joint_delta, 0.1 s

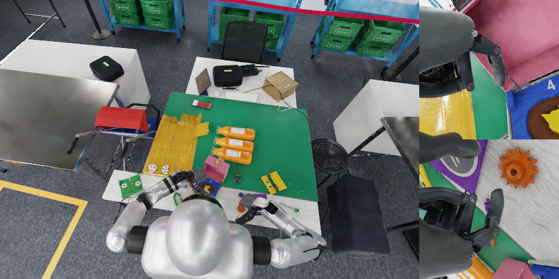R joints -22 -49 57 -104 51 25 -8, 273 -244 53, 0 2 -100, 49 87 2, 36, tips 16 98 123, 8 134 140, -4 97 79, -24 102 82, -45 98 76. L joints -43 9 -60 -72 -60 -34 -8, 414 51 81, 18 3 -98, -33 94 -3, 60, tips -5 -80 134, -6 -145 145, -11 -95 78, -31 -98 78, -52 -94 71. Camera -85 -23 1341, 54 2 -84, 8 -100 3

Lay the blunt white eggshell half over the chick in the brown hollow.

R500500500500500500500502t500501499i500499500r500500500 L562554622431575466585511t499505502i500497500
